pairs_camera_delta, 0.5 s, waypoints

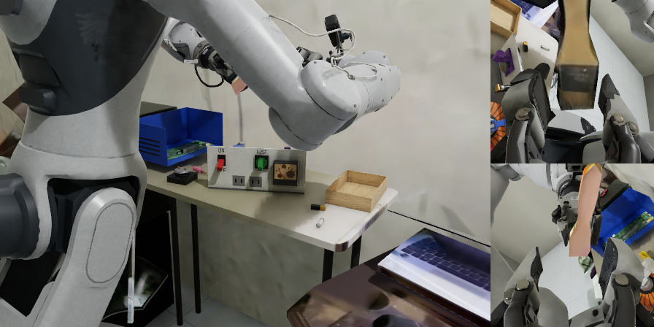R 95 -251 1052, -70 -32 63, 45 49 75, 60. L -5 -225 1113, 66 50 -57, -35 -47 -81, 45. Camera 445, 0 -95 -32

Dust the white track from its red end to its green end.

R: position x=+0 y=+0 z=+0 grip=+1 | L: position x=+14 y=+0 z=-21 rotation rx=-2.1 ry=+3.6 rz=-2.4 grip=-45
